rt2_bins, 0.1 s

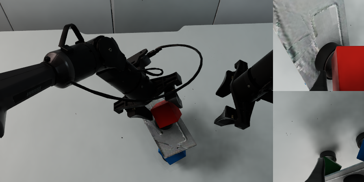R 301 -215 155, 9 33 -94, -96 29 1, 74. L 307 -77 157, -8 -59 -80, 2 -80 59, 72. Camera 8 7 667, 57 -4 -82, -7 -100 0

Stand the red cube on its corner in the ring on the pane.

0 128 128 128 128 128 128 63 129 137 137 128 128 128 68
